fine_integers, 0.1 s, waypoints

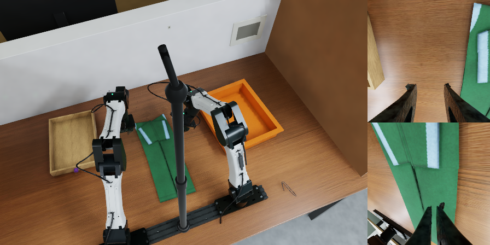R 371 -104 79, -4 51 -86, -14 -85 -50, 5. L 439 121 95, 1 10 -99, -1 -99 -10, 34. Camera -263 95 1187, 51 -19 -84, -35 -94 0
37143,-10442,7903,-25991,1705,1036,513,43914,12132,9541,-30371,207,-89,3438

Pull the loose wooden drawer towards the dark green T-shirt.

39349,-9789,11088,-25523,2722,-130,452,44866,15282,10706,-30249,410,-33,3526
